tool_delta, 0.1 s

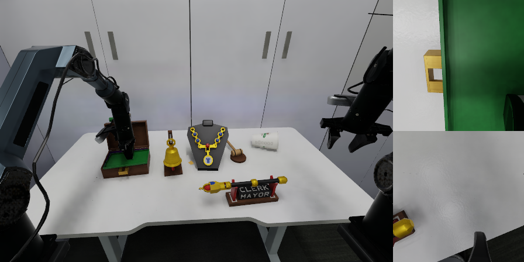R 406 284 431, 8 97 24, 95 0 -31, 48. L -264 435 589, 5 99 -11, -15 12 98, 10. Camera 505, 0 48 88, 100 0 0

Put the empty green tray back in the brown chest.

R500500500500500500501 L503513493495498499490
